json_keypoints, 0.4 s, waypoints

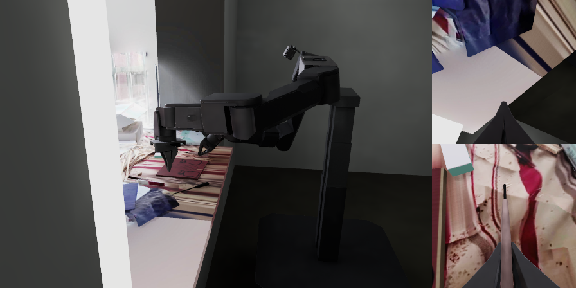R 481 -190 13, 63 -12 -77, -19 -98 0, 11. L 479 379 182, -4 17 -98, -82 -57 -6, 0. Camera 158 1499 686, 14 -93 -34, -99 -15 0
{"right": {"points": [406.0, -176.0, 105.8, 484.0, -175.1, 13.3, 478.1, -205.9, 13.3]}, "left": {"points": [483.6, 359.1, 300.6, 470.4, 373.7, 181.8, 486.8, 385.1, 183.1]}}

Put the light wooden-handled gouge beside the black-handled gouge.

{"right": {"points": [399.8, -156.3, 142.7, 476.1, -154.1, 49.6, 474.0, -174.0, 49.6]}, "left": {"points": [483.6, 359.1, 300.6, 470.4, 373.8, 181.9, 486.8, 385.2, 183.1]}}
